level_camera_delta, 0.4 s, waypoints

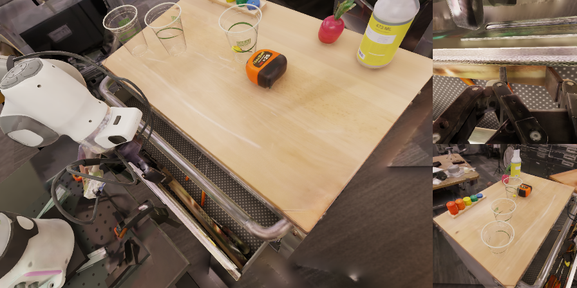R -241 534 223, 31 94 -15, -56 31 77, 46. Camera 451, -18 86 47, 98 20 0

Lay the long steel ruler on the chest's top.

R509487492489482490501
